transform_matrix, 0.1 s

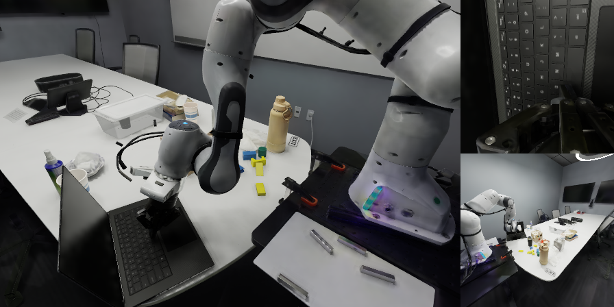R 457 402 39, 12 36 -92, -31 -87 -38, 0. Camera 3 593 605, 54 -64 -54, -76 -66 1
matrix: 0.943 -0.311 0.120 0.457 -0.334 -0.871 0.362 0.402 -0.008 -0.381 -0.925 0.039; gripper: 0.000

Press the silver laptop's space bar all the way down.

matrix: 0.943 -0.311 0.120 0.456 -0.333 -0.872 0.359 0.402 -0.007 -0.378 -0.926 0.036
